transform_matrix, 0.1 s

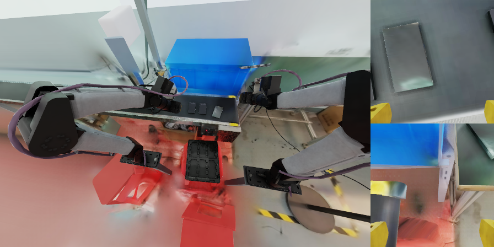R 427 -256 54, 75 3 -66, 4 -100 0, 71. L 299 196 72, 54 -7 -84, -16 -99 -2, 72. Camera -81 11 546, 49 16 -86, 17 -98 -8
right matrix: 0.663 0.043 0.747 0.427 0.028 -0.999 0.032 -0.256 0.748 0.000 -0.664 0.054; gripper: 0.071
left matrix: 0.825 -0.160 0.542 0.299 -0.144 -0.987 -0.071 0.196 0.546 -0.019 -0.837 0.072; gripper: 0.072

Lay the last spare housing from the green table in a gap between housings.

right matrix: 0.622 0.173 0.763 0.448 0.098 -0.985 0.143 -0.261 0.776 -0.015 -0.630 0.065; gripper: 0.072
left matrix: 0.815 -0.116 0.567 0.299 -0.106 -0.993 -0.050 0.170 0.569 -0.019 -0.822 0.086; gripper: 0.073
